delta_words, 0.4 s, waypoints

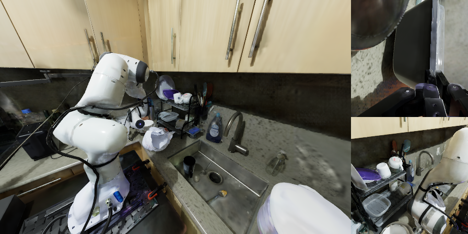R -453 492 921, -56 36 74, -22 -93 29, 2. Camera 579, 1 41 91, 100 -2 0

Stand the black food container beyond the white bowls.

R right 4 down 9 near 7 tipnear 4 tipright 3 close 1
